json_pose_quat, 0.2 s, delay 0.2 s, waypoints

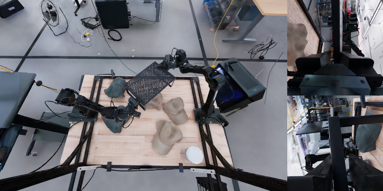R 330 -79 222, -9 99 -10, -4 -10 -99, 17. L 53 44 221, 72 -68 -10, 5 -9 99, 19. Camera -256 19 927, 43 1 -90, 1 -100 0
{"right": {"position": [0.330, -0.079, 0.222], "rotation": [0.669, -0.741, -0.018, 0.046], "gripper": 0.017}, "left": {"position": [0.053, 0.044, 0.221], "rotation": [0.613, 0.685, 0.284, 0.274], "gripper": 0.019}}

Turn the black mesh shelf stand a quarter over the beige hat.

{"right": {"position": [0.323, -0.033, 0.222], "rotation": [0.661, -0.735, -0.098, 0.120], "gripper": 0.012}, "left": {"position": [0.018, -0.004, 0.222], "rotation": [0.602, 0.674, 0.309, 0.295], "gripper": 0.012}}
